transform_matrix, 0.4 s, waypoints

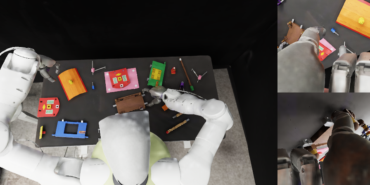R 437 -104 9, -12 48 -87, -97 -23 1, 81, tips -52 -46 203, -50 -139 202, -20 -74 103, 1 -77 96, 20 -84 87. L 477 389 320, -28 4 -96, 96 1 -28, 41, tips -47 69 201, -46 120 202, -20 74 102, 0 76 96, 18 82 86. Camera 58 -20 1217, 33 -2 -94, -3 -100 1
right matrix: 0.189 -0.974 -0.125 0.437 -0.848 -0.226 0.480 -0.104 -0.496 0.015 -0.868 0.009; gripper: 0.081; thumb: -0.052 -0.046 0.203; index: -0.050 -0.139 0.202; middle: -0.020 -0.074 0.103; ring: 0.001 -0.077 0.096; little: 0.020 -0.084 0.087
left matrix: 0.004 0.961 -0.276 0.477 0.999 0.007 0.040 0.389 0.040 -0.276 -0.960 0.320; gripper: 0.041; thumb: -0.047 0.069 0.201; index: -0.046 0.120 0.202; middle: -0.020 0.074 0.102; ring: 0.000 0.076 0.096; little: 0.018 0.082 0.086

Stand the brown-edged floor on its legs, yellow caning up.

right matrix: 0.189 -0.974 -0.125 0.438 -0.848 -0.226 0.480 -0.104 -0.496 0.015 -0.868 0.006; gripper: 0.084
left matrix: 0.005 0.961 -0.275 0.477 0.999 0.007 0.040 0.389 0.041 -0.275 -0.961 0.320; gripper: 0.040
